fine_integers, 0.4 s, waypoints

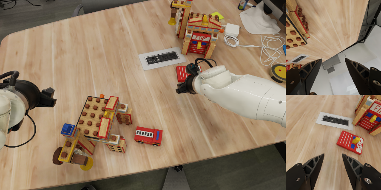R 555 -333 89, 58 3 -81, 18 -98 9, 47. L 536 186 302, 77 0 -64, 32 87 38, 65. Camera 171 -46 744, 50 -12 -86, -24 -97 0
55486,-33292,8909,29460,3165,9538,4738,53602,18619,30232,5924,22061,2698,6484

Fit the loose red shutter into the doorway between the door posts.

63242,-42601,8110,28055,-3261,11568,4598,53588,18583,30216,5931,22052,2689,6538
